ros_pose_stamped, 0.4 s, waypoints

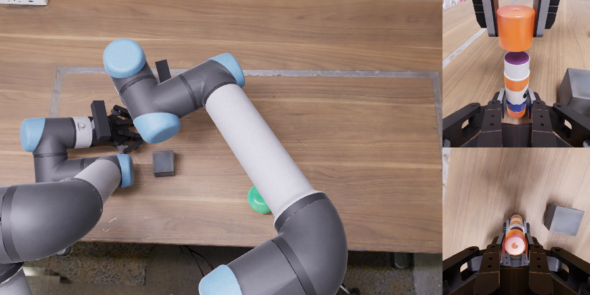R 585 233 140, 1 0 -100, -96 -29 0, 25. L 581 244 40, 24 -83 -50, -96 -28 0, 25. Camera 158 49 1246, 30 0 -95, 2 -100 0
right_pose: {position: {x: 0.5848, y: 0.2329, z: 0.1399}, orientation: {x: -0.802, y: 0.597, z: -0.003, w: 0.001}}
right_gripper: {position: 0.0246}
left_pose: {position: {x: 0.5807, y: 0.2436, z: 0.0403}, orientation: {x: 0.693, y: -0.520, z: 0.399, w: 0.300}}
left_gripper: {position: 0.0249}

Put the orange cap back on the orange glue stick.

right_pose: {position: {x: 0.5843, y: 0.2321, z: 0.1271}, orientation: {x: -0.803, y: 0.596, z: -0.002, w: 0.001}}
right_gripper: {position: 0.0000}
left_pose: {position: {x: 0.5806, y: 0.2436, z: 0.0403}, orientation: {x: 0.695, y: -0.521, z: 0.396, w: 0.298}}
left_gripper: {position: 0.0000}
